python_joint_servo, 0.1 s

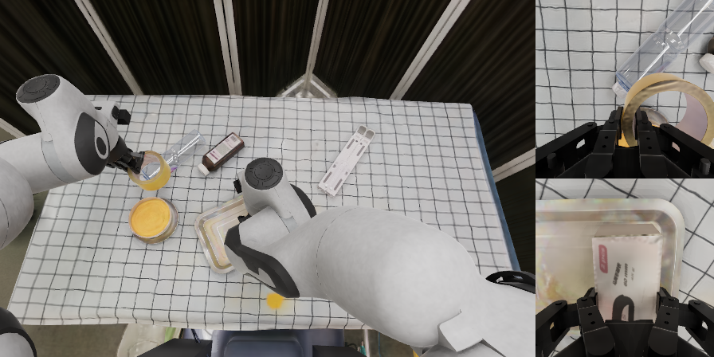R joints 22 20 9 -136 -6 154 -37, 430 12 54, -1 0 -100, 46 -89 -1, 53. L joints -2 13 16 -128 -9 140 -27, 529 368 146, 0 -4 -100, 2 -100 4, 13. Camera 235 3 863, 37 0 -93, 4 -100 1
right.servo_j([0.387, 0.343, 0.150, -2.370, -0.099, 2.696, -0.653])
right.gripper.move(0.053)
left.servo_j([-0.043, 0.223, 0.277, -2.238, -0.153, 2.440, -0.465])
left.gripper.move(0.013)

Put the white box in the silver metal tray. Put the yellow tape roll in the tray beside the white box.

right.servo_j([0.392, 0.358, 0.141, -2.364, -0.116, 2.720, -0.650])
right.gripper.move(0.013)
left.servo_j([-0.064, 0.212, 0.289, -2.244, -0.103, 2.445, -0.522])
left.gripper.move(0.000)
